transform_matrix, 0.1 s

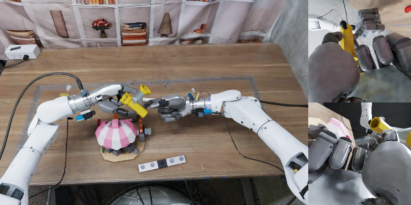R 476 -26 202, -49 82 30, -38 -50 78, 40, tips -50 -139 234, -49 -190 235, -14 -138 140, 5 -143 133, 21 -150 124. L 459 18 227, -52 -76 -40, 82 -57 0, 24, tips -65 151 220, -65 186 220, -32 150 130, -10 154 129, 2 168 110. Camera 34 -9 875, 57 -4 -82, -7 -100 0
right matrix: -0.786 -0.380 -0.487 0.476 -0.266 -0.504 0.822 -0.026 -0.558 0.775 0.296 0.202; gripper: 0.040; thumb: -0.050 -0.139 0.234; index: -0.049 -0.190 0.235; middle: -0.014 -0.138 0.140; ring: 0.005 -0.143 0.133; little: 0.021 -0.150 0.124
left matrix: 0.226 0.824 -0.519 0.459 0.327 -0.567 -0.756 0.018 -0.917 0.001 -0.398 0.227; gripper: 0.024; thumb: -0.065 0.151 0.220; index: -0.065 0.186 0.220; middle: -0.032 0.150 0.130; ring: -0.010 0.154 0.129; little: 0.002 0.168 0.110

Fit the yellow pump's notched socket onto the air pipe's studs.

right matrix: -0.800 -0.343 -0.493 0.468 -0.330 -0.435 0.838 -0.017 -0.502 0.832 0.235 0.215; gripper: 0.042; index: -0.049 -0.189 0.235
left matrix: 0.227 0.825 -0.518 0.459 0.327 -0.566 -0.757 0.018 -0.917 0.002 -0.398 0.227; gripper: 0.016
